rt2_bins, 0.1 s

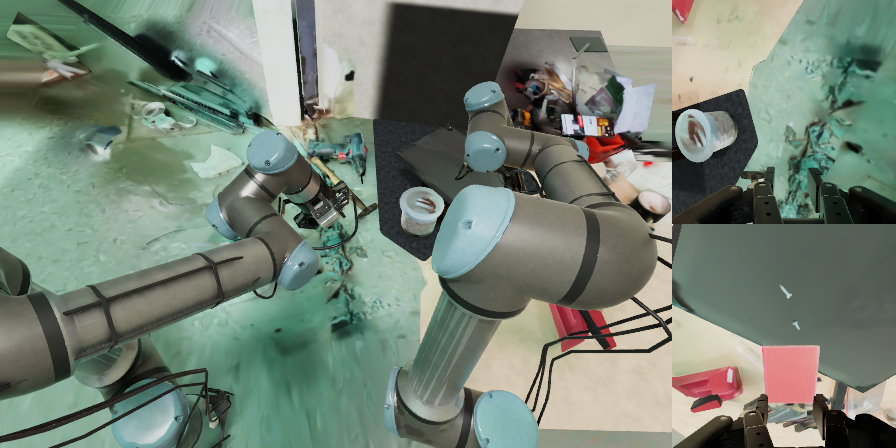R 533 -467 181, -18 -55 -82, 96 -27 -3, 46. L 427 0 210, 23 -36 -91, -48 77 -42, 34. Camera -117 1 966, 57 -1 -82, 2 -100 2

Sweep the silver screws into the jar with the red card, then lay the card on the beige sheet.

0 129 133 128 127 128 128 239 128 128 128 128 128 128 154
